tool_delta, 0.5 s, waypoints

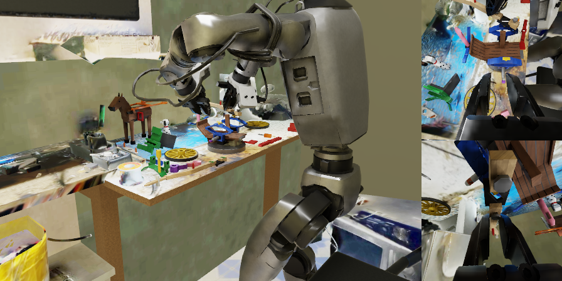R 51 199 998, -29 86 42, -90 -10 -42, 12. L -18 182 853, 36 70 62, 87 -1 -50, 22. Camera 302, 0 29 96, 100 0 0

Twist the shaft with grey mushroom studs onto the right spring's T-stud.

R501498503501500499488 L500500500500500500499
